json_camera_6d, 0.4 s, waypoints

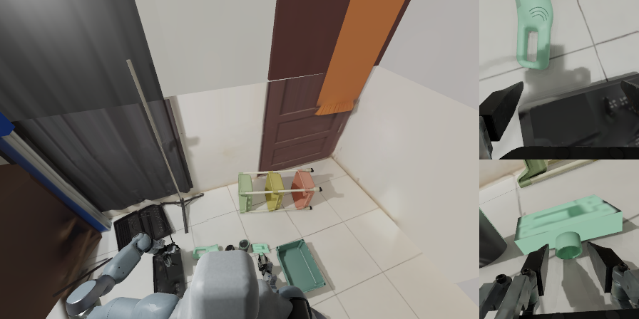R 165 714 1441, -13 -43 89, 96 16 22, 42. L -394 632 1261, 50 58 64, 6 72 -69, 97. Camera 1550, 1 -70 -72
{"right": {"position": [0.165, 0.714, 1.441], "rotation": [0.234, -0.888, -0.395, 0.963, 0.155, 0.220], "gripper": 0.042}, "left": {"position": [-0.394, 0.632, 1.261], "rotation": [0.862, -0.385, -0.330, 0.055, 0.719, -0.693], "gripper": 0.097}}

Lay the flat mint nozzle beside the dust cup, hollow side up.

{"right": {"position": [0.176, 0.691, 1.365], "rotation": [0.231, -0.888, -0.398, 0.964, 0.152, 0.219], "gripper": 0.043}, "left": {"position": [-0.394, 0.632, 1.261], "rotation": [0.862, -0.385, -0.330, 0.056, 0.719, -0.693], "gripper": 0.097}}
